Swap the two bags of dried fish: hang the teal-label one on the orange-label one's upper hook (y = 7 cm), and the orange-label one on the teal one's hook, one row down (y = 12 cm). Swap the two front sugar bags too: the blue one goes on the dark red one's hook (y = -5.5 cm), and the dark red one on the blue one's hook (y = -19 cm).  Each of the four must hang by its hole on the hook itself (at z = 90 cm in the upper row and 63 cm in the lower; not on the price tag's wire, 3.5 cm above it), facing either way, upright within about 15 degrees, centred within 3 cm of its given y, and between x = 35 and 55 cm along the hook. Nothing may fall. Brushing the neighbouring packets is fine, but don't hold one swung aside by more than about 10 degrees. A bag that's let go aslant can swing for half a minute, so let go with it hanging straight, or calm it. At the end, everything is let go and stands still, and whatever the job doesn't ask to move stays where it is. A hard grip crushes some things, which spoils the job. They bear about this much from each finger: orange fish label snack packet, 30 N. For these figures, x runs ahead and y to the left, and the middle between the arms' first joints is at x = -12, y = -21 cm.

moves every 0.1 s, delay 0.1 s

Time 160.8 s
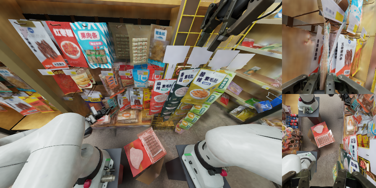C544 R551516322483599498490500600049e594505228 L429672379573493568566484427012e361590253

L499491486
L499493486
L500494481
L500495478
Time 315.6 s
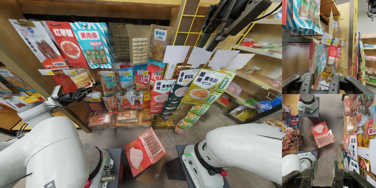C544 R551516322483599498490500600039e596505229 L410598362587480545546496411034e371560223

hold
hold
hold
hold
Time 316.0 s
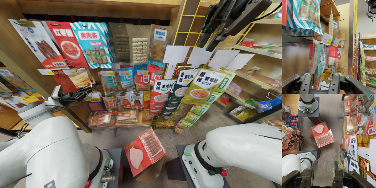C544 R551516322483599498490500600039e596505229 L410598362587480545546496411034e371561222

hold
hold
hold
hold
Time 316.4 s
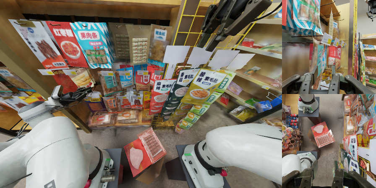C544 R551516322483599498490500600039e596505229 L410598362587480545546496411034e371561222

hold
hold
hold
hold
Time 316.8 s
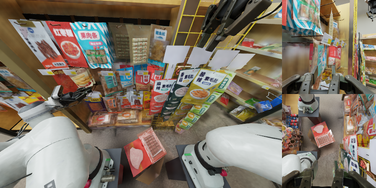C544 R551516322483599498490500600039e596505229 L410598362587480545546496411034e371561222

hold
hold
hold
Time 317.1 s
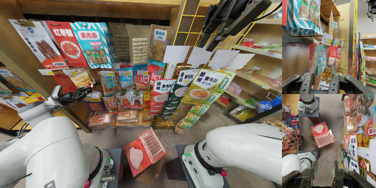C544 R551516322483599498490500600039e596505229 L410598362587480546546496411034e371561222

hold
hold
hold
hold
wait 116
done
